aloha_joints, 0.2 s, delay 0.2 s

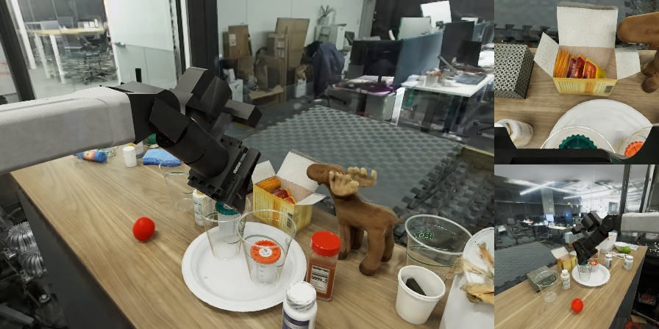R joints 2 147 145 -45 0 0, 623 20 109, 69 2 -72, 3 -100 0, 50. Camera 301 -334 426, 65 62 -45, 69 -72 0
[0.033, 2.557, 2.531, -0.780, 0.001, 0.003, 0.67]

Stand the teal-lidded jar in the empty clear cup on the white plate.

[0.036, 2.615, 2.600, -0.832, -0.001, -0.003, 0.61]
